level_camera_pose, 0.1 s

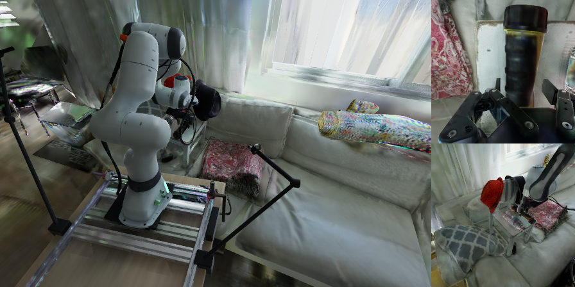R -203 828 1139, -8 99 13, -93 -12 36, 69. Camera 1135, 0 65 76, 100 0 0
R449707535492599513407488536069

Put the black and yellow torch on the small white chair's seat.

R449710535492599514407488536084
